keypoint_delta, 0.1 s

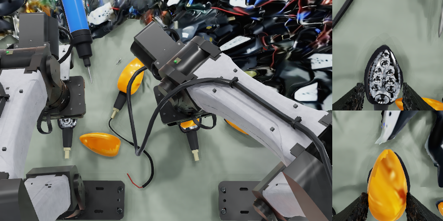R 29 831 172, 0 100 -1, 97 0 26, 40. L -193 843 177, 0 100 0, 100 0 8, 40. Camera 882, -1 98 20, 100 1 0

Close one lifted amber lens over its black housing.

R504511500504500501495501500 L506470497495500505505500496
